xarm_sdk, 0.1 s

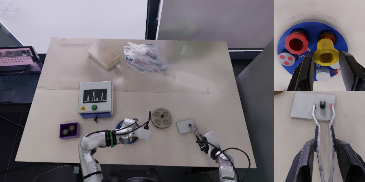R 261 -310 54, 65 27 -71, 37 -93 -1, 28. L 278 40 50, -1 -5 -100, -97 22 0, 30. Camera 78 15 985, 43 0 -90, 2 -100 0
right.set_servo_cartesian([260.8, -310.2, 54.5, -178.9, -44.9, 21.3])
right.set_gripper_position(293)
left.set_servo_cartesian([278.5, 39.7, 49.8, -179.7, -3.1, -103.0])
left.set_gripper_position(318)

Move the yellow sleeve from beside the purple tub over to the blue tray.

right.set_servo_cartesian([260.5, -310.2, 54.4, -179.0, -44.9, 21.4])
right.set_gripper_position(240)
left.set_servo_cartesian([274.5, 38.8, 47.8, -180.6, -3.5, -103.2])
left.set_gripper_position(0)
